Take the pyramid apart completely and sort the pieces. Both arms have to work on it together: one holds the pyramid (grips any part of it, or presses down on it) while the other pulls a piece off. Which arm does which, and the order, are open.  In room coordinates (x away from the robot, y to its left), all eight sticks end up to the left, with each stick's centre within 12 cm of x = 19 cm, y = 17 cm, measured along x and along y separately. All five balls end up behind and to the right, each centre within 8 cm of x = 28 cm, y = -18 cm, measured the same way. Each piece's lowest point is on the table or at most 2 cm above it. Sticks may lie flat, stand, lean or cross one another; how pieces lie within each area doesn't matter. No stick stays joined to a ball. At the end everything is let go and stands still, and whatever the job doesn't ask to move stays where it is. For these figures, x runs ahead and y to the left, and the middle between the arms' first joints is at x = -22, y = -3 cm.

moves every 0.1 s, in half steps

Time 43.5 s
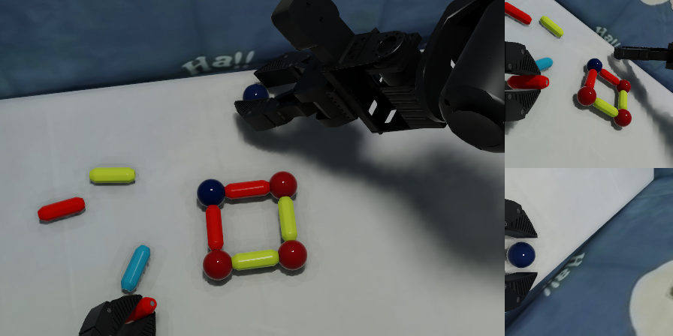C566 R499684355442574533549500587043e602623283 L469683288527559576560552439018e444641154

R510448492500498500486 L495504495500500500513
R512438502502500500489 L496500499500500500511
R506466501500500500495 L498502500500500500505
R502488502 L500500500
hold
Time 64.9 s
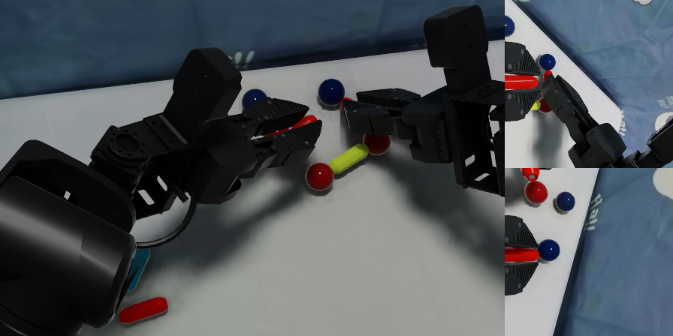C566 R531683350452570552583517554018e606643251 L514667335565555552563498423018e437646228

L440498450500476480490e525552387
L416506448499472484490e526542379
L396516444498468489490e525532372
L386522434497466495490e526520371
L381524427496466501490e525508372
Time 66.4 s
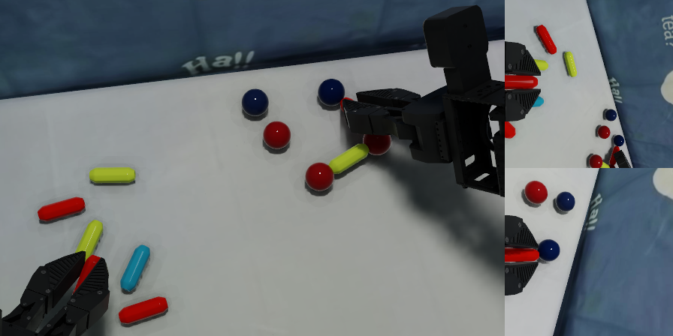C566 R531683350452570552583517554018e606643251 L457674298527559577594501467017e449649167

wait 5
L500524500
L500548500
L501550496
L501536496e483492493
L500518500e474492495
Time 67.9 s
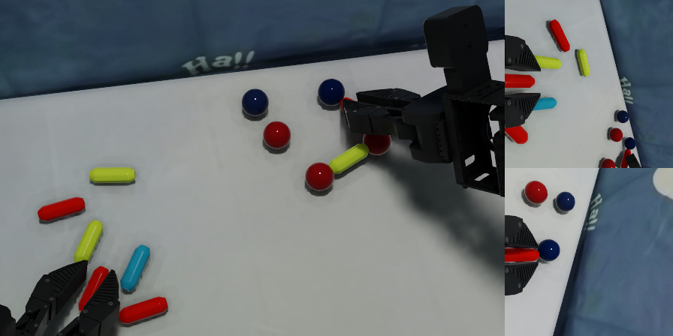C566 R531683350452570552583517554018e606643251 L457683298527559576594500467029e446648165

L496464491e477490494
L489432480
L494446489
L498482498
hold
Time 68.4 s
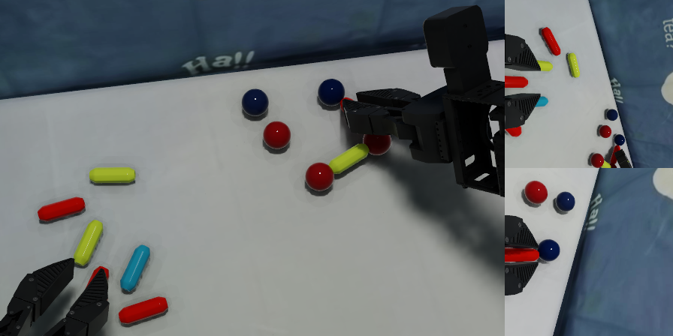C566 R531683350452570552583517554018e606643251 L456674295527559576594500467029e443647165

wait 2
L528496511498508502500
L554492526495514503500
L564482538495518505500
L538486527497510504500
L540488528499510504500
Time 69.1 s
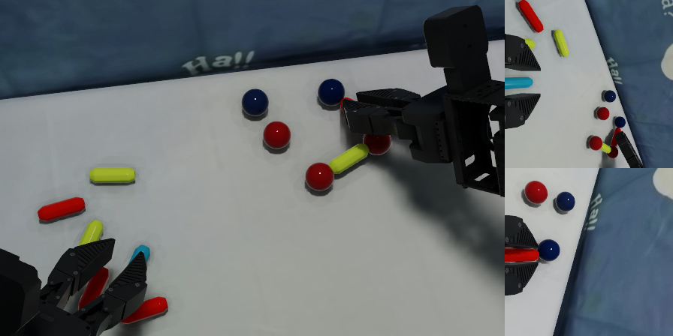C566 R531683350452570552583517554018e606643251 L467673300533563570591500458029e438650177

L553496532497514504500
L564492540497518504500
L538496525497510504500
L540496526497510504500
L553500532495514503500
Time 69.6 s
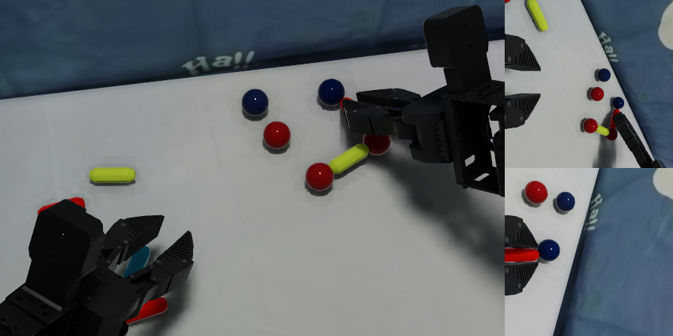C566 R531683350452570552583517554018e606643251 L479673307539567564585501447029e435652192

L564496540495516505500
L540498524497510504500
L540498524498512502500
L551502532495514503500
L564500538495516505500
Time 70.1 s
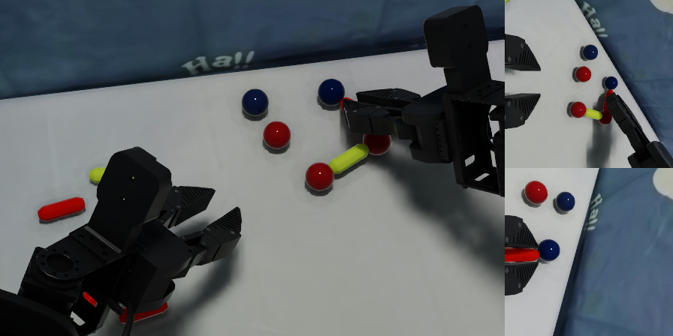C566 R531683350452570552583517554018e606643251 L491673313544570557579500439029e434652208

L540498524497510504500
L540500524496512501500
L553504530493514503500
L564502538495516505500
L538500523497510504500
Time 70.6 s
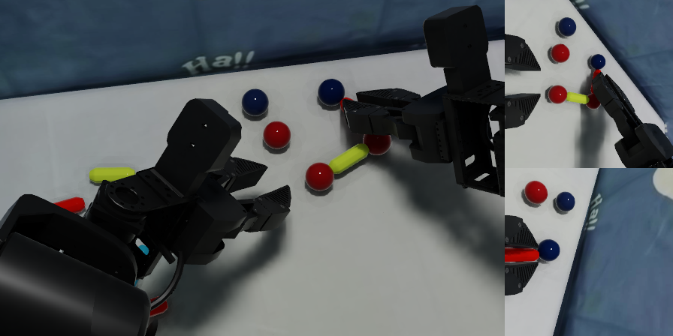C566 R531683350452570552583517554018e606643251 L505674321548574547571499429029e438648226

L538502523497510504500
L553504530495514503500
L561500533495518503500
L536500525497510504500
L529500521497508504500
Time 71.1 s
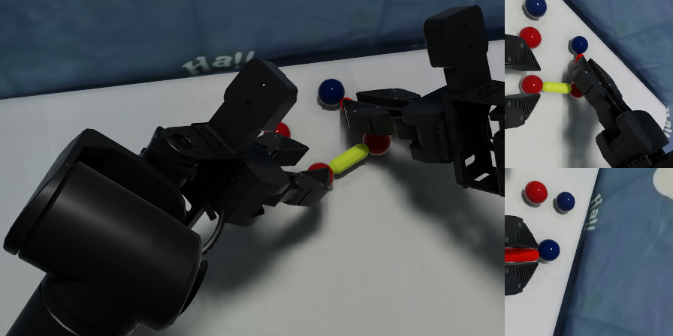C566 R531683350452570552583517554018e606643251 L516674326551576540563498423029e442643237

L531502520496508501500e505474542
L529498520498508502500e503472539
L517498519499504504500
L518498513500504502500
L517500509500506502500
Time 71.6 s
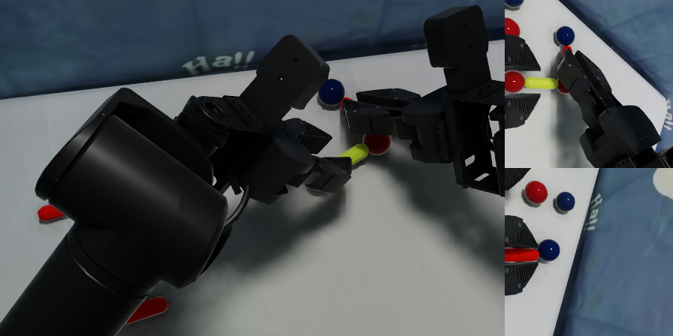C566 R531683350452570552583517554018e606643251 L523675330552578535558497419029e444638245

L513500508
L515498509500504500500
L515498509498504500500e496480522
L513498508e494476523
L500498512
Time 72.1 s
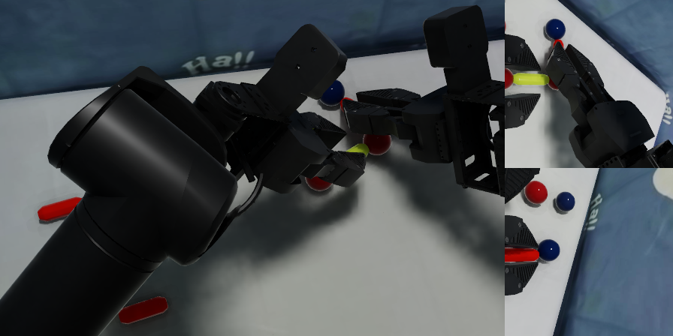C566 R531683350452570552583517554018e606643251 L526675331553578532556496417029e444635249

L497500506
L497500504
L499500504
L499498504
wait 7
L509518506
L518536513
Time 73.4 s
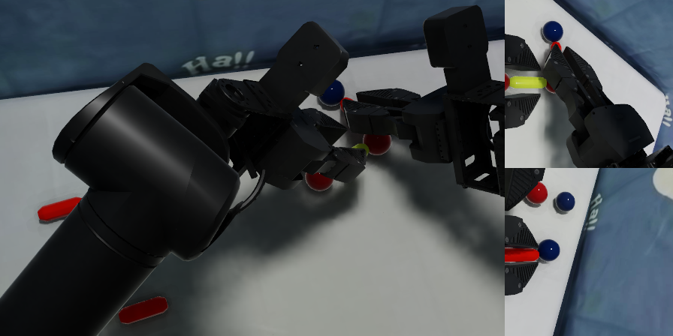C566 R531683351452570552583517554018e606643251 L527676333553578533556497417029e445634250

L518542511
L515538507
L514526503e502494509
L510520502e496490509
L497510506
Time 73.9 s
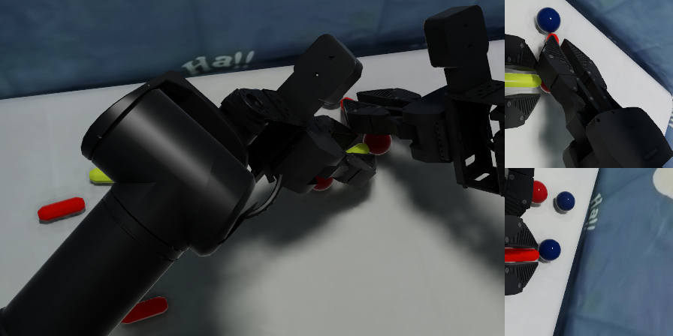C566 R531683351452570552583517554018e606643251 L531683335553578532556496417030e447634251

L496504501
hold
hold
hold
L500500500500502502470
L500500500500502502470
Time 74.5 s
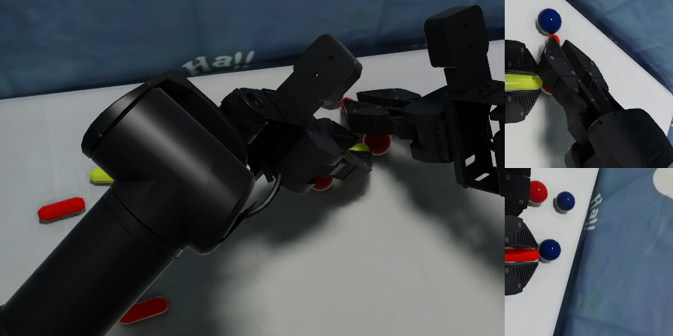C566 R531683351452570552583517554018e606643251 L530684335552579532556497417019e447634251

L500500500500500500480
L500500500500500500483
L500500500500500500483
L500500500500500500483
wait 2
R493500503 L493500503
R485500505 L485500505
R480500507 L482500507
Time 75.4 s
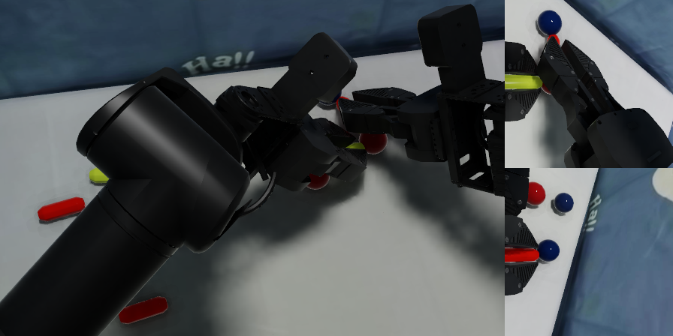C566 R529683351452570552583517554018e605643252 L529684335552579532555497417018e446633251

R482500507 L482500507
R491500504 L489502502508500489490e469506482
L496506499514500478490e457524460
L499508494514500478490
R500504498 L500510490512498480490
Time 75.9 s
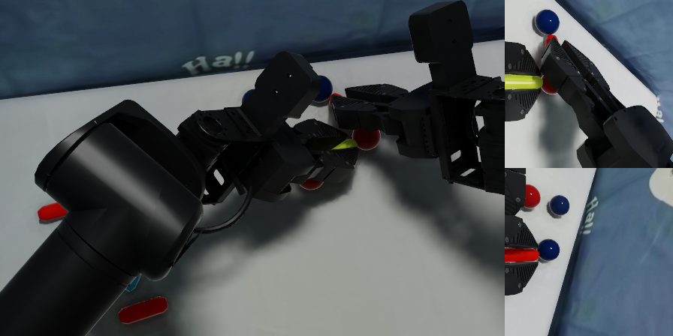C566 R527682352452570552583517554018e603644253 L527684336561570538555498417018e439636245

L505504485506500487490
L510502479501500494490
L514492478497500504490
Re507494505 L516484481492500509490
Re507494505 L505464483489502514490
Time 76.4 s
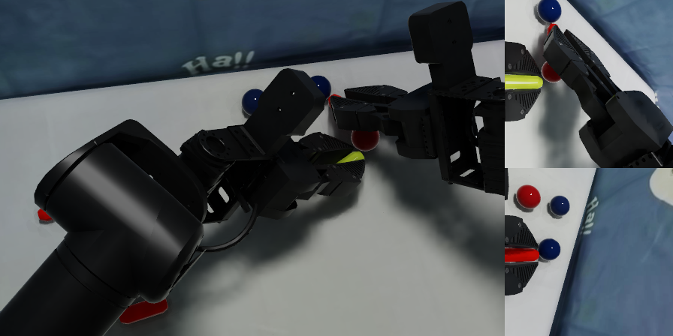C566 R527683352451570552583518554018e604643253 L529683331561570537556496417018e438638243

L493448482488502520490e503458549
R500502500507498505490 L467444492493500517490
R500504500513498508490 L449450499496500511490
R504514491513498508490 L435460500495500507490
R500510490507498505490 L465472502
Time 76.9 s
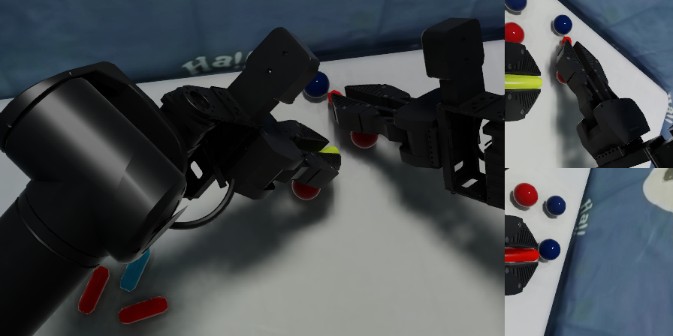C566 R527683353447563557581518556018e608643248 L520673329553579532555496417018e434630250

R504508491509498508490 L487488504
R503500496518496513490
R507510493509484508490 Le491486506
R511516494498472500490 Le488484508
R515498509490476486490 L495500505
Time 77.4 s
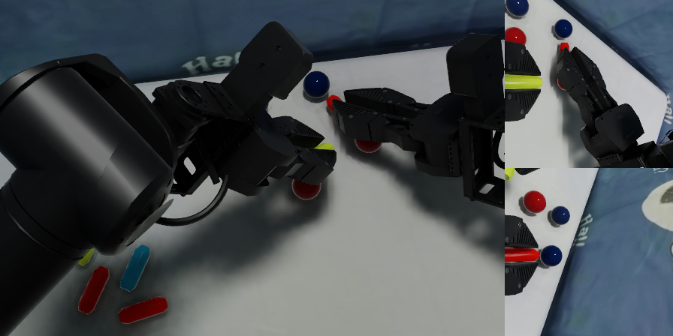C566 R527683351436556552571519567018e614639247 L518671329553579532555496417018e431628251

R512494510480482474490
R504494513477488471490
R499496518479494472490
R491498515480498474490
R492502513478500474490 Le491486506
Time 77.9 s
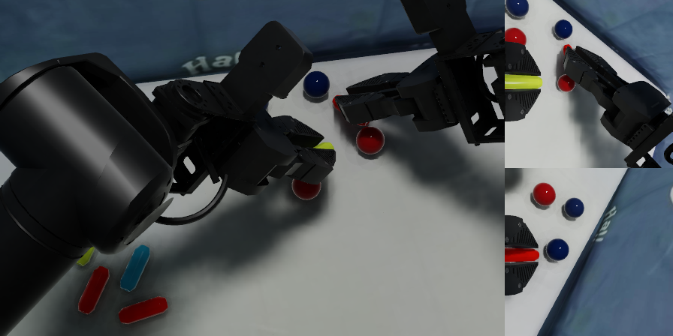C566 R528684353450580533571516569018e608634267 L519671329553579532555496417018e431627251

R499502508487510483490 Le489484506
R507502507495522493490e463516503 L495502503
R510494502501528504490e483528472
R514484503506530509490
R506478499508522510490
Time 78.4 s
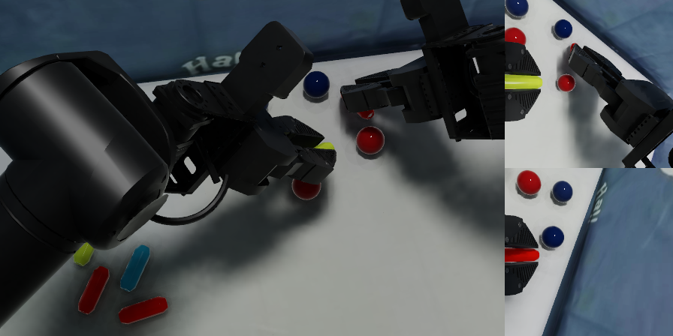C566 R531682355459582541583515554018e599638268 L518671329553579532555496417018e430625251

R499478496508510510490
R498480498507506507490e535494484 Le491488504
R502484498505506505490e540488491 Le491486506
R509490498506504501490 L495500503
R501488494506504503490
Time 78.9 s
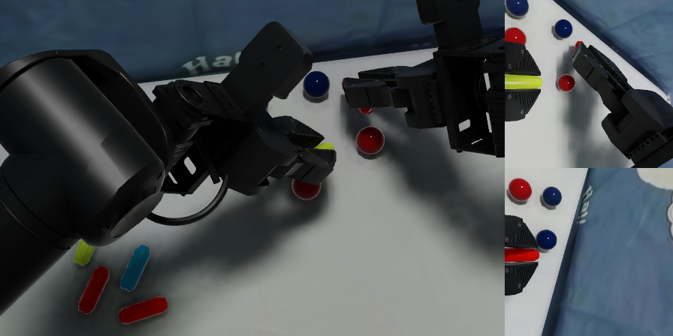C566 R531678355458576549586517548018e603639263 L518671329553579532555496417018e429624252

R500486498506504503490
R500488500504502503490e520494493
R500494500e519492497
hold
hold
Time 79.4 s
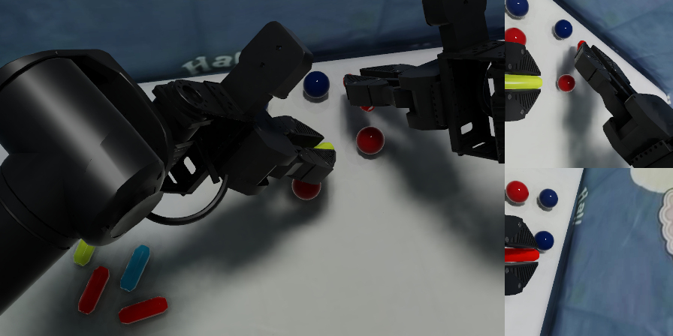C566 R531676355457575551586517547018e605639261 L518671329553579532555496417018e429624252

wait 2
L500498500e502504498
L502496500502500498490e503510492
L507492497503500494490e505522485
L507490495504498491490e506532477
L501488496504496489490e508540467
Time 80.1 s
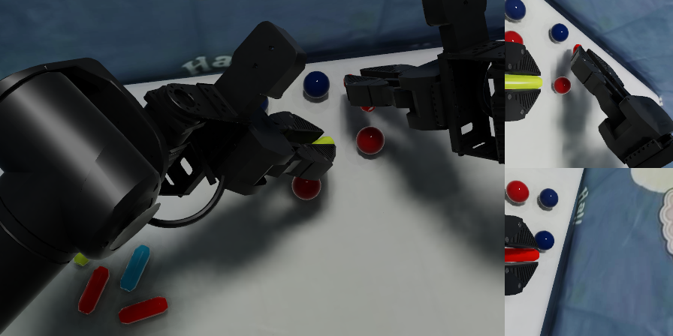C566 R531676355457575551586517547018e605639261 L518669330555576535557497418018e430628248

L491486496504496487490e511548459
L480486498504494487490e513552452
L465488500504488487490e514554446
L449490499504484489490e515554438
L430496495504480491490e517554430
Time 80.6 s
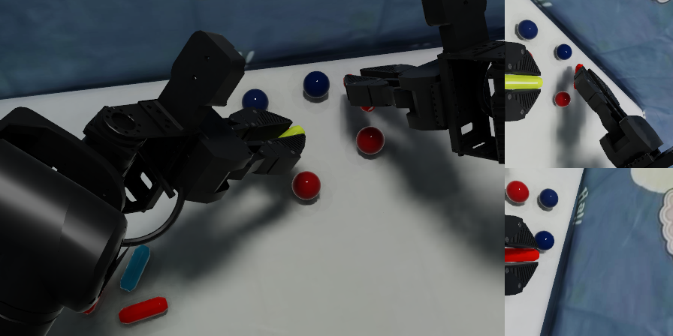C566 R531676355457575551586517547018e605639261 L508666331558568545564497423018e433641235

L412502490503478492490e516552422
L395512483501474494490e517546418
L383520475499470496490e518540414
L373526463496470499490e518534414
L369528452496470501490e517528416
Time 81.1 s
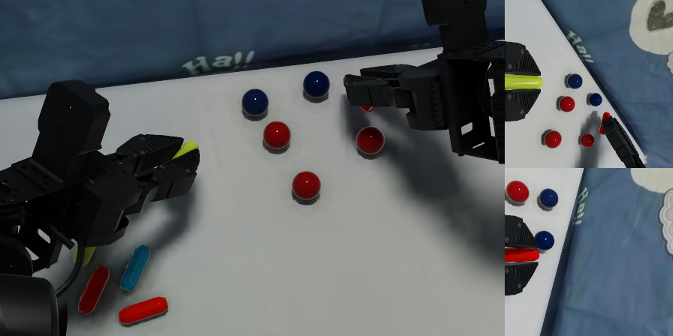C566 R531676355457575551586517547018e605639261 L478669326546567559581497441018e437651215

L372528444493470503490e517522418
L375528437493470507490e516516424
L388524435493472507490e513510429
L404522436493476505490e511506437
L421518443493480505490e511504449
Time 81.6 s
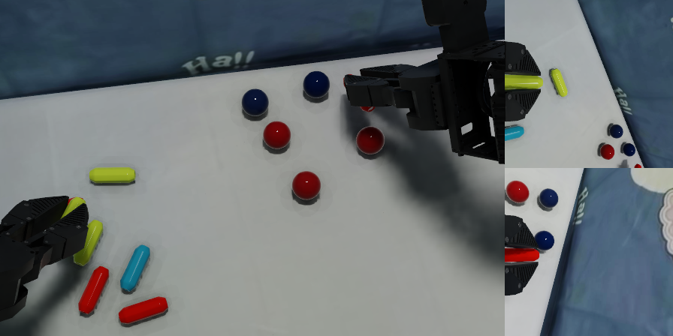C566 R531676355457575551586517547018e605639261 L451674313528572564592499460018e439654199

L444512453493486505490e509502463
L471506472496492501490e504500478
L490504488e502500488
L497502495
hold
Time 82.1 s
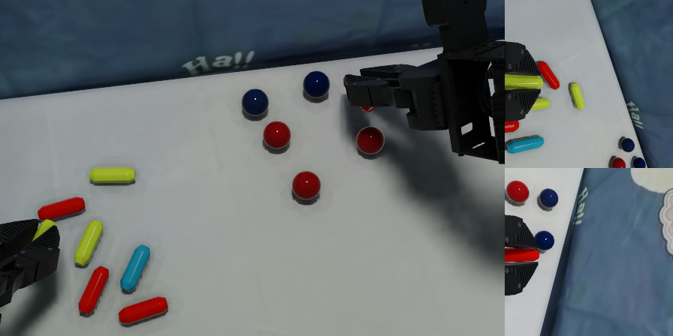C566 R531676355457575551586517547018e605639261 L443676307522574563594500467018e441654194

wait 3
R475492483502494498490 L500516498
R451484469504488499490 L500532498
R432480461504486499490 L501542496
R456486476502492498490 L499528496
R451490477502490500490e499492516 L499518496
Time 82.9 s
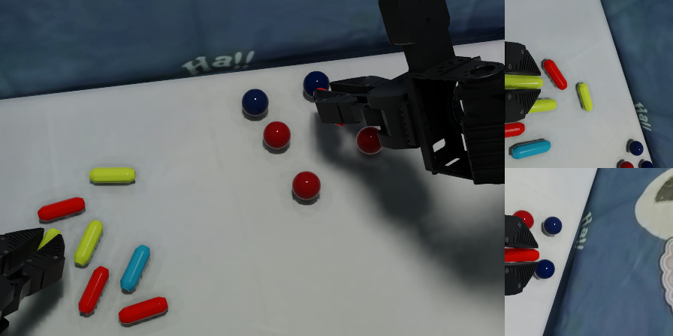C566 R520673348455574550583514554018e602640262 L443682306522574563594500467018e444655191

R444492473502488498490e498490520 L500514500
R433494465503484496490 L500518500
R453492477502488498490 L500512500e489496492
R451494479502490500490 L500508498e485496491
R442498475504488499490 L498504498
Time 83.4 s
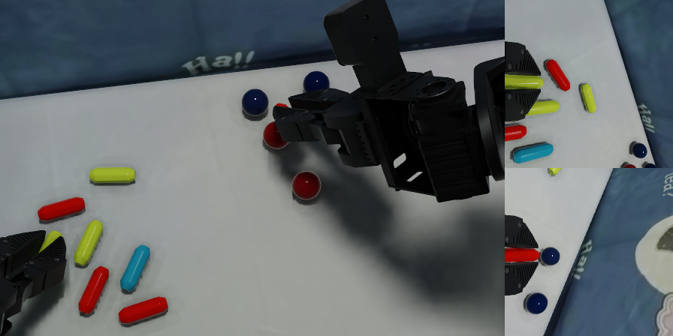C566 R508672342452574547577511562018e599640266 L443684307522574563594500467018e443655190

R427500464504484499490e476498520 L502504498
R452498475502490498490e489492518
R455500480502490498490 L500502500500500500514
R445504476503488496490 L500502500500500500513
R431504467502486498490 L500502500500500500511e487496496
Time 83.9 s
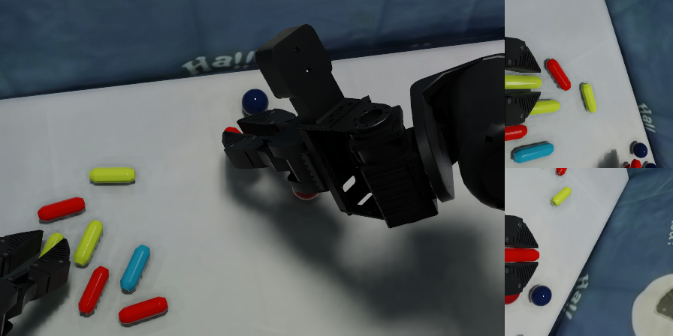C566 R493673334448574543570508571018e593639269 L443685307523574563594499467027e443655190

R451500479502490498490 L500502500500500500505e487496496
R453504479502490498490
R443508477502488498490e472494519 L502500498
R429512467500486498490e465494522
R455506482502490498490
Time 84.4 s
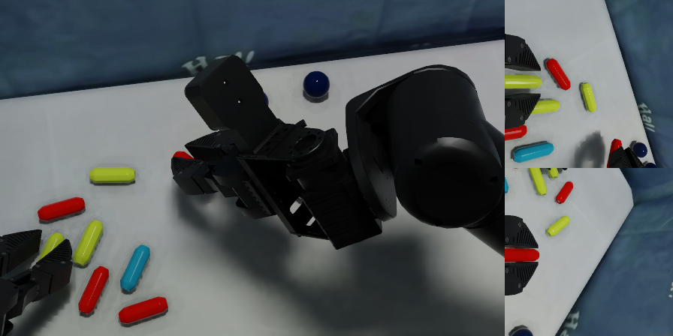C566 R480675328445574539563506578018e586639273 L443685306522574563594500467029e441654190

R453508479502490498490 L498474498
R445516478503488496490 L497450493
R431518467503486496490 L496432497
R455510482502492498490 L500454500
R457520482502488498490 L501478504
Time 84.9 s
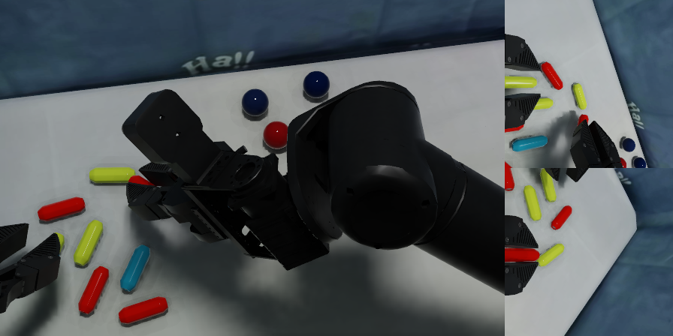C566 R468678322443574536556503583018e578639274 L442675305522574563595500467029e436653192

R450532483505484497490 L502496502
R455530478503486496490
R470520486500494498490
R477514494e488492510
R485506495500500500514e494492511
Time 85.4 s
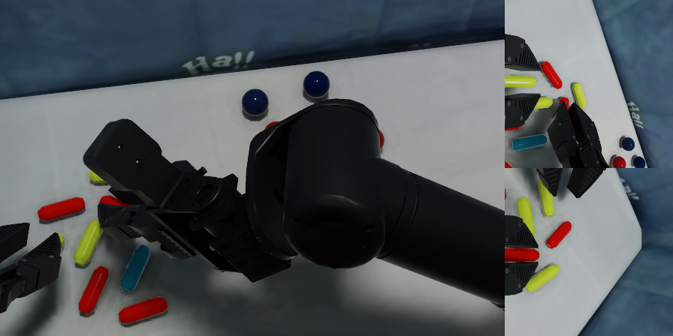C566 R459684319442574533550501587018e574637276 L442675305522574563594500467029e436653192

R496500501500500500513
R501500504500500500511
R501500504500500500505
R504470501
R508444499 Le512504502
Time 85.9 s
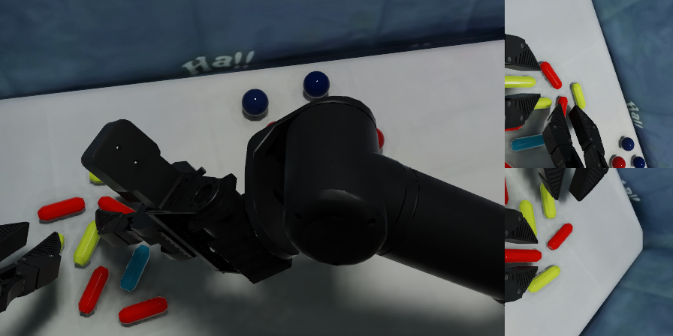C566 R460683318442575532549500587029e574637277 L442675305522574563594500467029e436653192

R504430503 Le514504503
R499454504e497484518 L504500501
R498464502e499484518
R504468503
R502466500
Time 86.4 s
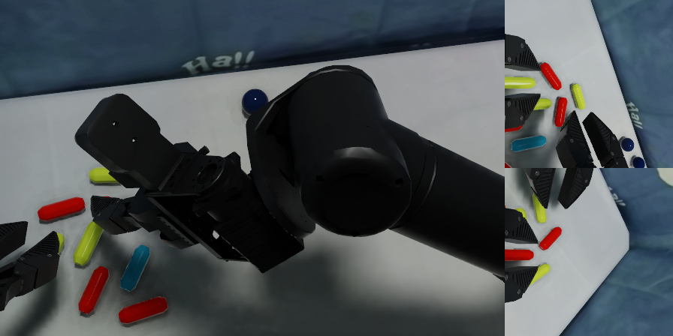C566 R461671318442575533549500587029e573634281 L442674305522574563594500467029e437653193

R500470502
R498474502e501484518
R498478502e504480521
R503482505
R502484502
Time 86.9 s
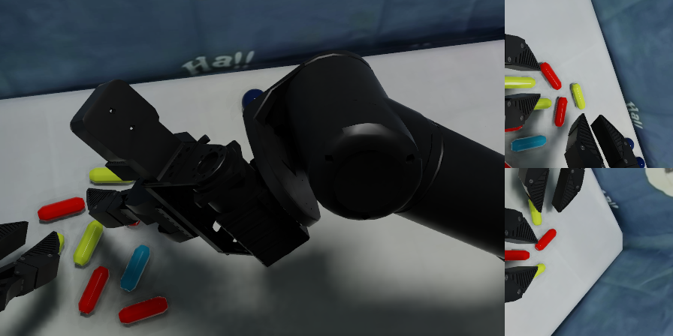C566 R461666317442574533549501587029e574631283 L442674305522574563594500467029e438653193

R502484500 Le512504500
R500484502 Le514504501
R498488502e502488511 L504502501
R498492502e502488511
R501498504
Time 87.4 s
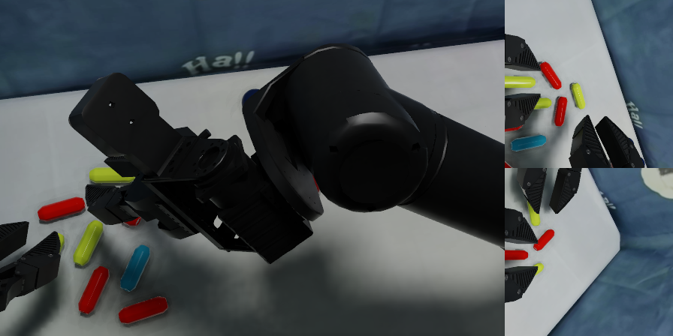C566 R461664318441574533549500587029e574630285 L442675305522574563594500467029e439654193

hold
hold
hold
hold
hold
